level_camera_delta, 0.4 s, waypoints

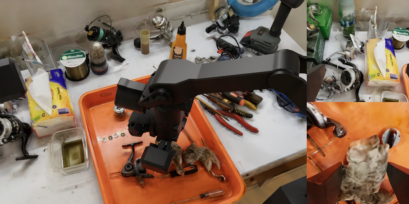R 35 622 318, 3 100 -1, 35 0 94, 46. L -310 376 307, -27 64 72, 93 -2 36, 86. Camera 663, 0 81 59, 100 0 0

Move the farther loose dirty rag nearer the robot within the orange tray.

R499505497500497500498 L500500500500500500500
